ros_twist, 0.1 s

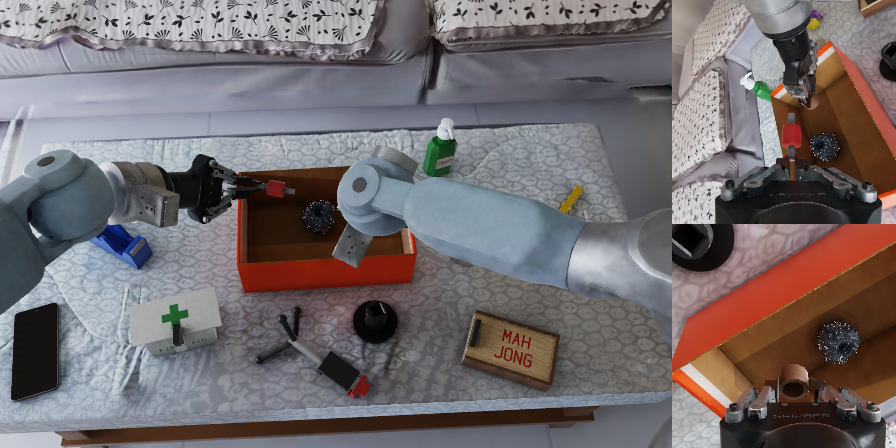R 671 -76 93, 48 -1 -87, 42 88 22, 32. L 646 90 223, 46 -64 -62, -68 19 -71, 7. Camera 116 -3 967, 52 -2 -85, -5 -100 0

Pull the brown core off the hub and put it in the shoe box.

right_twist: {linear: {x: 0.030, y: -0.069, z: -0.156}, angular: {x: -0.77, y: 0.18, z: -0.03}}
right_gripper: {position: 0.000}
left_twist: {linear: {x: 0.000, y: 0.000, z: 0.000}, angular: {x: 0.00, y: 0.00, z: 0.00}}
left_gripper: {position: 0.000}
